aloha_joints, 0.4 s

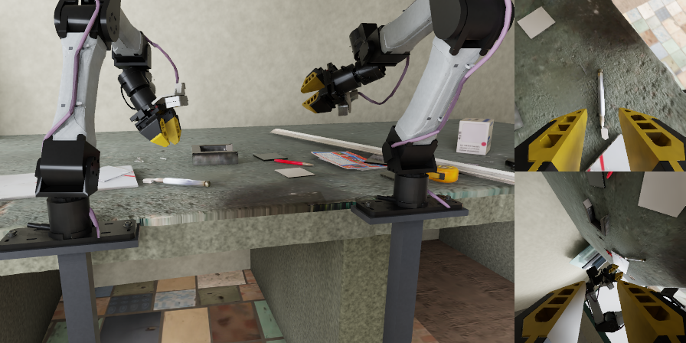R joints -1 59 38 -13 -45 99, 293 -197 208, 60 70 -40, -65 13 -75, 41. L joints -14 118 96 -81 32 110, 313 141 110, -31 -47 -82, -86 52 3, 42. Camera -671 154 265, 95 -22 -24, -23 -97 0
[-0.245, 2.057, 1.676, -1.421, 0.566, 1.928, 0.44, -0.013, 1.025, 0.665, -0.236, -0.785, 1.736, 0.43]

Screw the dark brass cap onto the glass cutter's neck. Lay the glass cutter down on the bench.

[-0.244, 2.041, 1.684, -1.419, 0.563, 1.929, 0.44, -0.013, 1.025, 0.665, -0.236, -0.785, 1.736, 0.45]
